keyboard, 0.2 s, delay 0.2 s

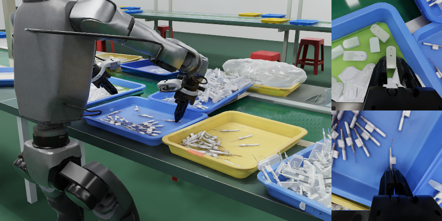R 36 383 1077, -31 95 8, 24 0 97, 4. L -178 366 1288, 59 77 25, 40 -1 -92, 20. Camera 395, 0 32 95, 100 0 0

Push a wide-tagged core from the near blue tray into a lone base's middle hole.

R> r17 x4 L> a1 r16 x20
